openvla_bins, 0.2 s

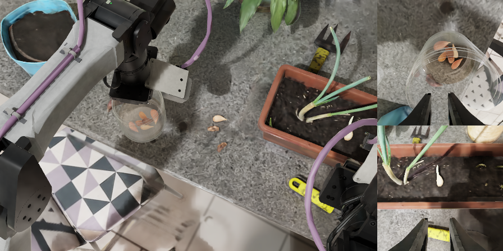R 269 68 659, 28 -40 87, 92 38 -12, 20. L -91 -65 774, 1 30 96, -16 94 -29, 15. Camera 854, 0 -32 -95

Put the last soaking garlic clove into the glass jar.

128 128 128 128 128 128 58 156 135 116 134 132 115 43
